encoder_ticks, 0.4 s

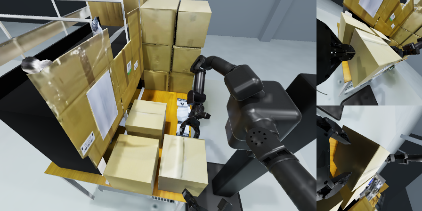R joints 96 -121 -43 -130 -10 -4 -18, 251 19 182, 26 89 -37, 82 0 57, 103. L joints -47 107 -95 -102 -10 -51 12, 252 334 203, 48 -73 -50, -72 0 -69, 0. Camera 361 552 1041, 11 -69 -72, -99 -16 1
3137,674,1563,568,1937,2007,1839,103,1515,3260,963,885,1929,1467,2187,0

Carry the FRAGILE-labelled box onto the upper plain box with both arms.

3169,594,1524,578,1898,2057,1811,103,1517,3253,961,823,1938,1530,2174,0
